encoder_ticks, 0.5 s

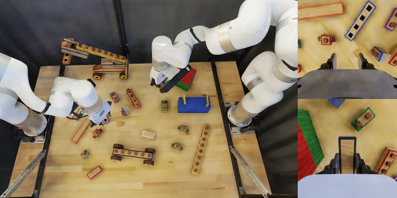R joints 198 -4 -219 50 1 47 -154, 159 -126 131, 2 -2 -100, -68 73 -2, 31. L joints -8 -9 4 35 1 41 -148, -22 154 125, 1 -3 -100, 80 -60 3, 48. Camera -350 -63 988, 44 0 -90, -4 -100 -2
4304,2000,-444,2618,2059,2580,295,31,1954,1948,2089,2445,2056,2511,368,48

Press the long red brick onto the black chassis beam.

4309,2084,-444,2592,2004,2614,337,19,2039,2198,2168,2689,1990,2523,793,49
